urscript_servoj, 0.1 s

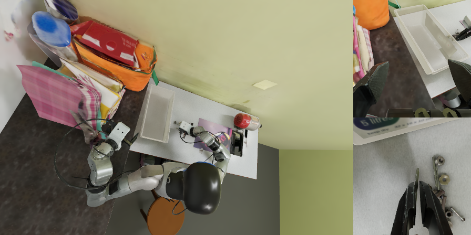R joints -60 -41 57 -11 39 60 32, 267 -21 44, 7 47 -88, 98 -18 -2, 5. L joints 49 64 103 -34 -71 76 -54, 160 280 245, 73 -32 -60, -37 -93 4, 82. Camera 84 237 864, 29 -24 -93, 22 -92 31
servoj([-1.0551, -0.7123, 0.9904, -0.1860, 0.6807, 1.0412, 0.5635]) # right
rq_move(239) # right
servoj([0.8551, 1.1182, 1.7937, -0.6009, -1.2341, 1.3280, -0.9363]) # left
rq_move(0) # left

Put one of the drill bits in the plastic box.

servoj([-1.0640, -0.7144, 0.9822, -0.1861, 0.6831, 1.0320, 0.5680]) # right
rq_move(255) # right
